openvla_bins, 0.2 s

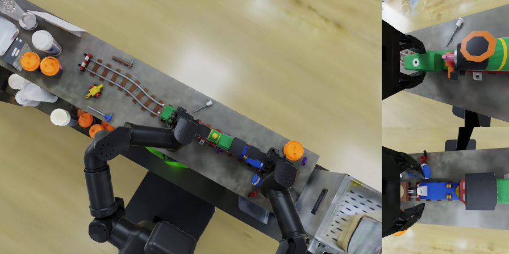R 335 163 1359, 0 8 100, 46 -88 7, 81. L -80 -40 1380, -23 -6 97, -47 88 -6, 52. Camera 1438, 0 -8 -100

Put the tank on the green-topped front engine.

128 128 128 128 128 128 221 129 126 128 128 128 128 29
